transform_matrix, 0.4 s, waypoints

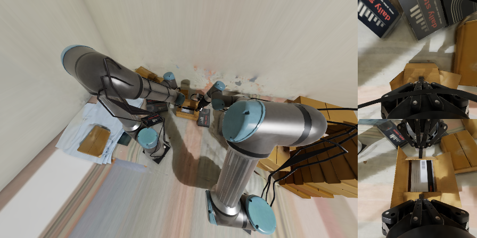R 475 201 72, -9 36 -93, 93 36 5, 0. L 419 350 84, 13 -23 -97, 94 35 4, 1. Camera -124 2 760, 50 33 -80, 55 -84 0
right matrix: -0.350 0.932 -0.092 0.475 0.861 0.359 0.360 0.201 0.369 0.047 -0.928 0.072; gripper: 0.000
left matrix: -0.327 0.936 0.127 0.419 0.910 0.348 -0.225 0.350 -0.255 0.042 -0.966 0.084; gripper: 0.001

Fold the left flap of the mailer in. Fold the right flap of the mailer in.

right matrix: -0.350 0.932 -0.092 0.473 0.861 0.358 0.360 0.210 0.368 0.047 -0.928 0.065
left matrix: -0.327 0.937 0.124 0.422 0.910 0.347 -0.225 0.343 -0.253 0.039 -0.967 0.075; gripper: 0.000
